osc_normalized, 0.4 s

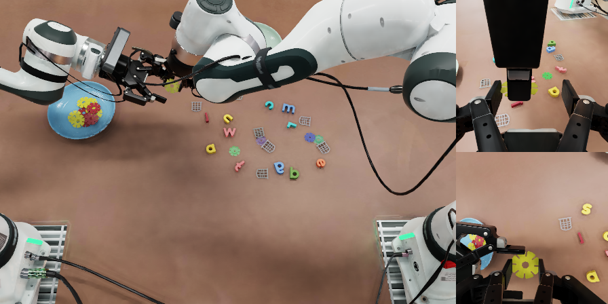R 393 125 186, 11 33 -94, -19 -92 -34, 40. L 383 137 179, -24 -90 -36, -97 25 2, 70. Camera -214 -5 1083, 42 -1 -91, -2 -100 0

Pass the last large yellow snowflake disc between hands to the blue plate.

[0.000, 0.000, -0.002, 0.002, 0.004, 0.000, 1.00, 0.000, 0.003, -0.002, -0.002, 0.001, -0.008, -0.59]
